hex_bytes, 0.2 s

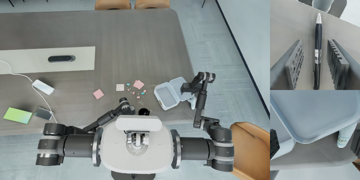R 454 1196 589, 0 100 3, 100 0 -2, 80. L -37 1296 397, 8 98 -16, -90 1 -43, 27. Camera 1345, 2 89 46, 100 -2 0

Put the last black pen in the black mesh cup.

80080080080080080000080181286D7E67F6845A82
